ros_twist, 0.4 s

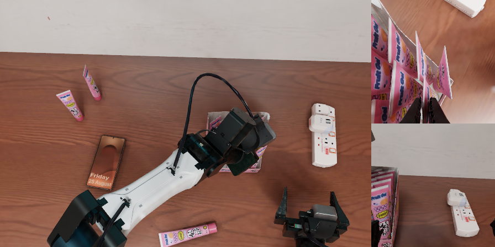R 242 -268 196, 99 -12 -6, -11 -98 15, 96. L 369 -149 148, 34 -56 -76, -86 -51 -1, 6. Camera 75 -4 878, 44 2 -90, 4 -100 0

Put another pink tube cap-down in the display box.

right_twist: {linear: {x: 0.000, y: 0.000, z: 0.000}, angular: {x: 0.00, y: 0.00, z: 0.00}}
right_gripper: {position: 0.096}
left_twist: {linear: {x: 0.004, y: 0.002, z: 0.027}, angular: {x: -0.02, y: -0.03, z: 0.00}}
left_gripper: {position: 0.020}
